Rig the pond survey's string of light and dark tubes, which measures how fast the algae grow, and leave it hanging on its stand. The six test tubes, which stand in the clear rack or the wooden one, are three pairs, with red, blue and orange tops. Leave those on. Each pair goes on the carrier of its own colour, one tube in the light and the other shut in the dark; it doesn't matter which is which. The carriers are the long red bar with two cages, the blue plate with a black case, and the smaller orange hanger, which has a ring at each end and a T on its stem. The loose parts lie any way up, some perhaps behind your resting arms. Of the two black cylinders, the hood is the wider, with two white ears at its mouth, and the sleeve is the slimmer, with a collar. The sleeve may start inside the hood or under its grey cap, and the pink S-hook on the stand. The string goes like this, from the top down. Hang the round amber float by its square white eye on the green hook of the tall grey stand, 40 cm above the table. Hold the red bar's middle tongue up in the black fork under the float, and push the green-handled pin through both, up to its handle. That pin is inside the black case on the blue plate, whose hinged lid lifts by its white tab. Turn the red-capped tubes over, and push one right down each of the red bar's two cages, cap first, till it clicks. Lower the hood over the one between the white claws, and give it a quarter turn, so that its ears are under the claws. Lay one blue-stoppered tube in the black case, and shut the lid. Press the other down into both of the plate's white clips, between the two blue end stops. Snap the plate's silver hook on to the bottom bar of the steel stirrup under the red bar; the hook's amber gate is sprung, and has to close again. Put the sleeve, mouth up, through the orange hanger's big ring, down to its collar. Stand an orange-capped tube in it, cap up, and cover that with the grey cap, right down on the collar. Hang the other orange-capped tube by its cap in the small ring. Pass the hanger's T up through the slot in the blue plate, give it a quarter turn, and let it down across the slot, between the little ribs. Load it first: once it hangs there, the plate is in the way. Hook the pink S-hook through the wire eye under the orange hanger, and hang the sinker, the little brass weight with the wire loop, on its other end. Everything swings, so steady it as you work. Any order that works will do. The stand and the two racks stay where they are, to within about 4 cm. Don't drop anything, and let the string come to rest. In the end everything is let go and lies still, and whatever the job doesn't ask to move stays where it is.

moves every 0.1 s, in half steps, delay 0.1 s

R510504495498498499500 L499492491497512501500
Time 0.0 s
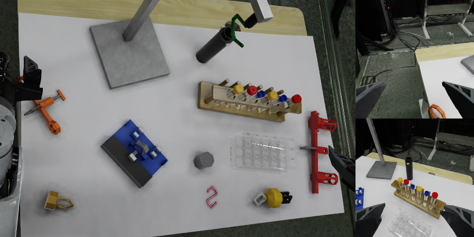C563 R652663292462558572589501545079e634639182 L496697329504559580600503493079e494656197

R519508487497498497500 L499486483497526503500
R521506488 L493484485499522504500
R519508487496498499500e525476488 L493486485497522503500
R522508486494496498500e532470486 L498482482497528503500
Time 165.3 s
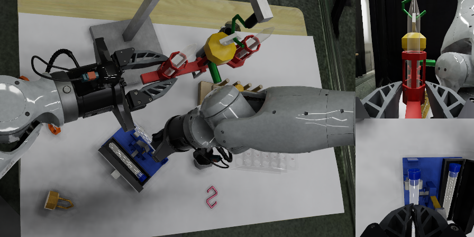C563 R574722300478597503432487428003e641601284 L562656316593500535535500407029e459639226

R501516496
R501518496
R501518496
R501512496
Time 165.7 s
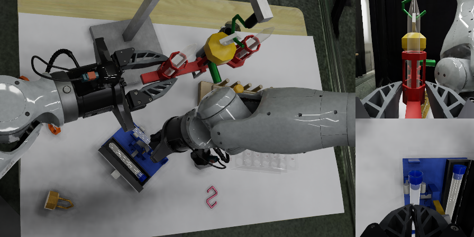C563 R574725300478597503432486428003e640603285 L562656316593500535535500407029e459639226

R501506496
hold
hold
R501488496500500500510
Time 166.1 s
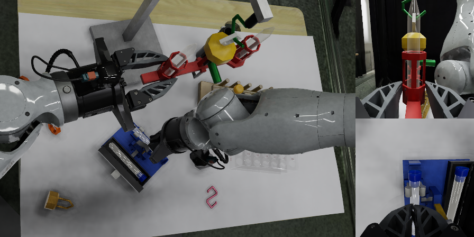C563 R574726300478598503432487428003e640603285 L562656316593500535535500407029e459639226

R503476497500500500510
R506470502500500500506
R507470504
R508474503
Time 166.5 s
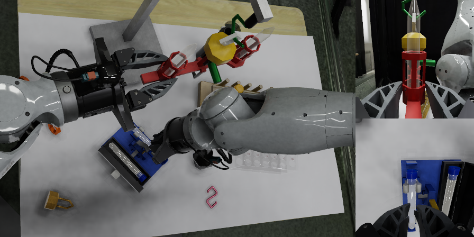C563 R574722299478597502433486428012e642601284 L562656316593500535535500407029e459639226

R508472503500502500512
R506470502501502498512
R506470502501500498507
R504468501
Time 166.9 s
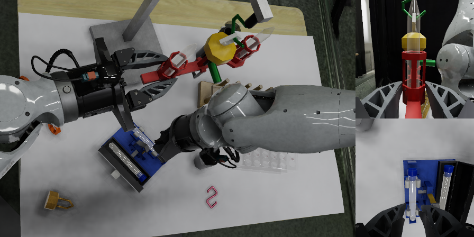C563 R575716299478598502432486428023e644597283 L562656316593500535535500407029e459639226

R505472504
R503484503
R503494503
hold
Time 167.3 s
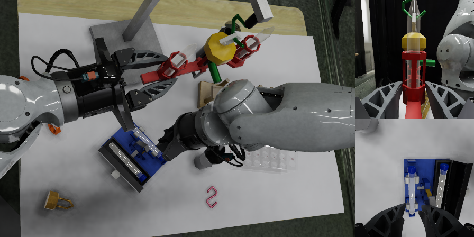C563 R576712299478598502432486428023e646595283 L562656316593500535535500407029e459639226

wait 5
L500500500500498500520
L500500500500498500520
L500500500500500500517
hold
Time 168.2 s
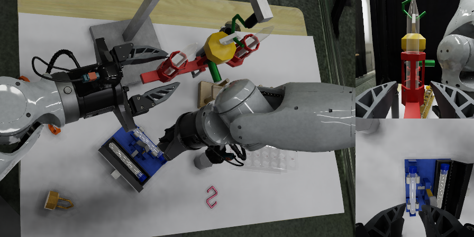C563 R576712299478598502432486428023e646595282 L563656316593500536536500407046e460639226

hold
hold
hold
L479500493
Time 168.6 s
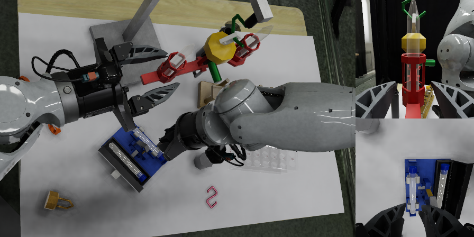C563 R576712299478598502432486428023e646595282 L563656316593500536536500407047e459639226

L465500486
L463502485
L480502489
L474484489
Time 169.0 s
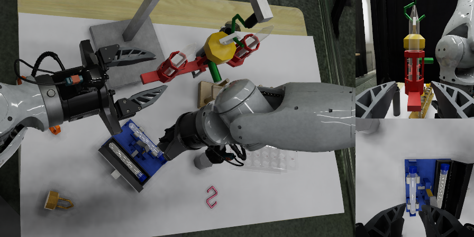C563 R576712299478598502432486428023e646595282 L557656314593500536536500407047e456637224

L463466483
L474476489
L494494494
hold
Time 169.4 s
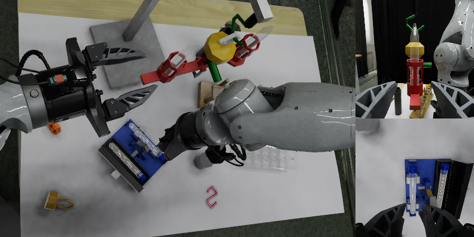C563 R576712299478598502432486428023e646595282 L552652312593500536536500407047e452633221

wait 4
R504502495499506502500e503498499
R515510480495518502500e508494496
R539520460489534501500e513490492
R565528446488550498500e518484489
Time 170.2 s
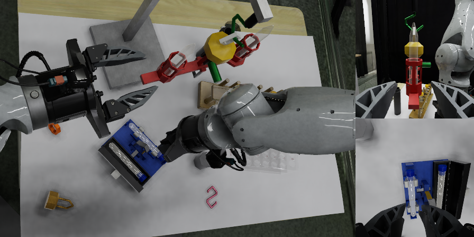C563 R578713297477597502426483435023e648594282 L552652312593500536536500407047e452633221

R591530438486562491500e522480486
R615530429486570485500e522478484
R628526429489570477500e522478484
R631518426488564473500e520482486
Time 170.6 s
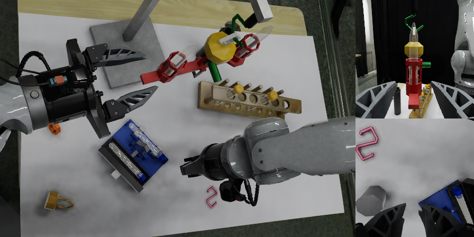C563 R597719284485599503403486478023e651590279 L552652312593500536536500407047e452633221

R608508438491550476500e515484486
R569504458495530484500e510490491
R527502484498512493500e503496497
R505500498
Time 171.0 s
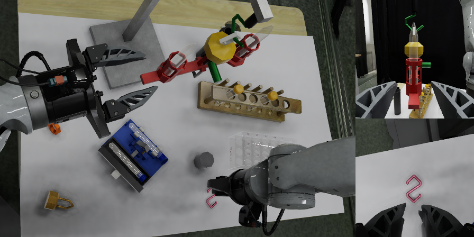C563 R615721274499600500400499508023e654588277 L552652312593500536536500407047e452633221

hold
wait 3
L502514475496496505500
L502530450492490512500
L504540434491488514500
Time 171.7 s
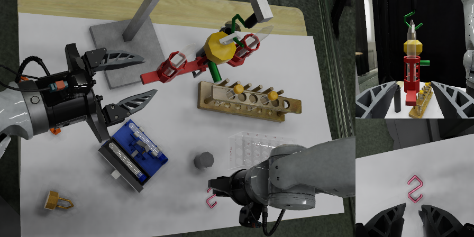C563 R615721274500600500400500510023e654588277 L552654309592503539539499408047e451631219

L505522455495494509500
L505526460493494508492
L500540458492490512493
L503552442489488513495
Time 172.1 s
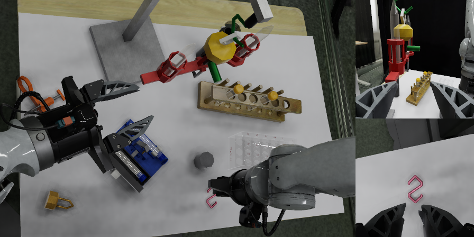C563 R615721274500600500400500510023e654588277 L552660300589513544545498411043e447626212

L502530463493492508500
L503534465493494508492
L498550468494490513493
L502562456489490513500
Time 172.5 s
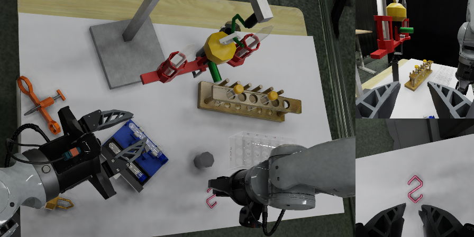C563 R615721274500600500400500510023e654588277 L552669292584522550551498414036e445623207

L503536472493494508500
L502538475494492506500
L498554474492490510500
L500568462489488513500
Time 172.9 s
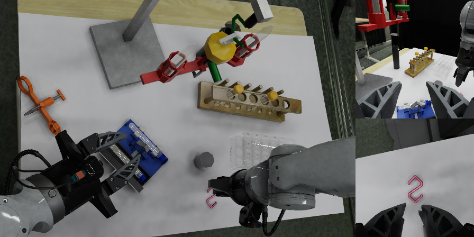C563 R615721274500600500400500510023e654588277 L552677287580529553556497417034e446623205

L499540478495492509500
L501542479494494506492
L498558482494490511492
L498574474491488514495
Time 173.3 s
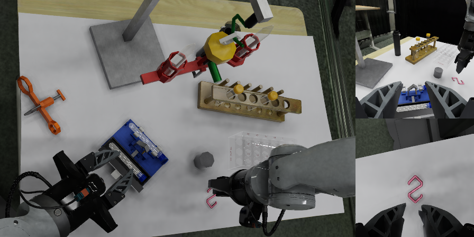C563 R615721274500600500400500510023e654588277 L552689281573539556562498422029e448626202

L501544484494494506500
L499544489494494506500
L496560492494492511500
L498568489492490510500
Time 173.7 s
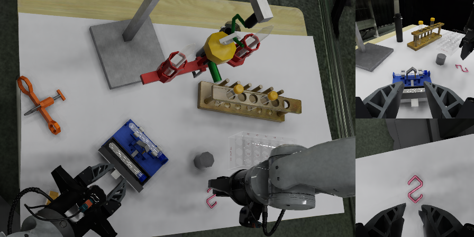C563 R615721274500600500400500510023e654588277 L552700278567546558566498425027e451630200

L498546493496494507500
L498538495496496505500
L497538497496494505500
L497536497498494506500
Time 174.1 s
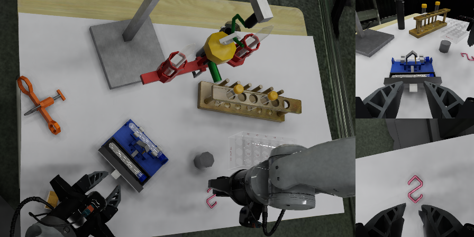C563 R615721274500600500400500510023e654588277 L551710276562552559570498428027e455634198

L499528497498496506500
L499524497
L500518500499498502500
L497516501499498504500
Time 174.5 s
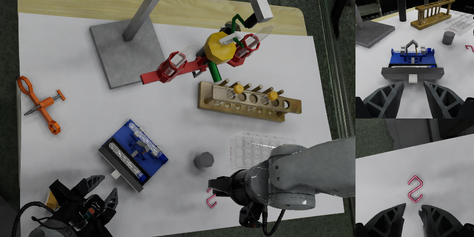C563 R615721274500600500400500510023e654588277 L551715275559554559571499430027e457636198

L499514502
L499514502499498502500
L497514501499496502500
L497508503
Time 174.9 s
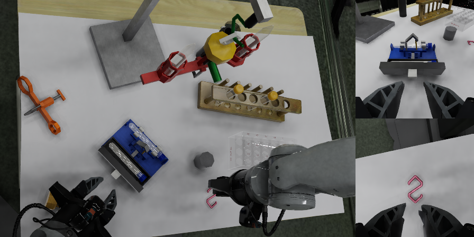C563 R615721274500600500400500510023e654588277 L551718275558556559572499430027e458638198

L499504502
hold
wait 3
L507508511503500499500
L515514518
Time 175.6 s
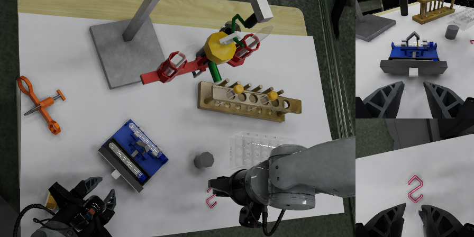C563 R615721274500600500400500510023e654588277 L551719275557557560573500431027e459638198

L518518521503502497500
L518518521506502496500
L518520521505500498500
L519520519503500497500
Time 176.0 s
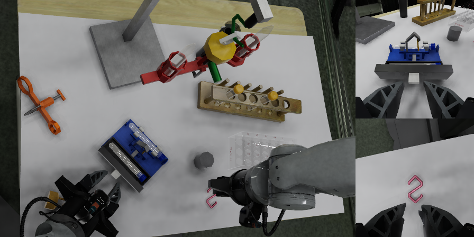C563 R615721274500600500400500510023e654588277 L555723279558553561572500431027e464642200

L513510513
L502504505
hold
hold
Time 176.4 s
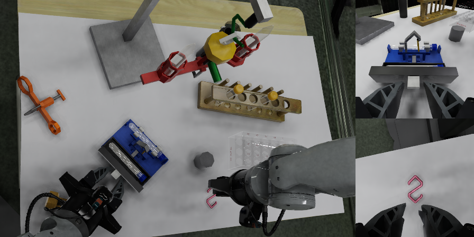C563 R615721274500600500400500510023e654588277 L557725281559552562572500431027e466645201

L500498500500500500481
L500498500500500500481
L500500500500500500490
L500500500500500500493
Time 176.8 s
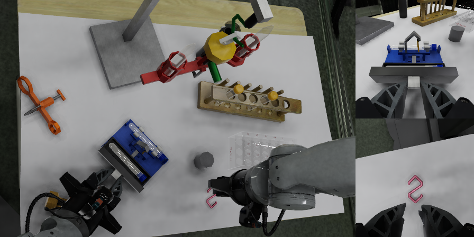C563 R615721274500600500400500510023e654588277 L557724281559552562572500431016e466645201

L500500500500500500493
L500500500500500500493
L501496503490500511490
L502494505478500522490
L504490506473500524490
L504490506473500524490
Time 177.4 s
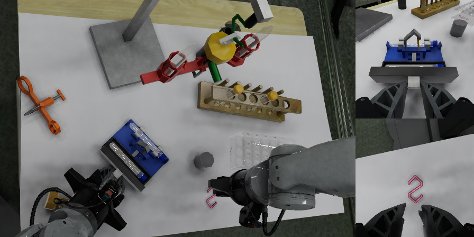C563 R615721274500600500400500510023e654588277 L557724281553564556572500431016e467645203

L506490508472500526490
L506492508474500527490
L506492508475500525490
L506494508473500524490
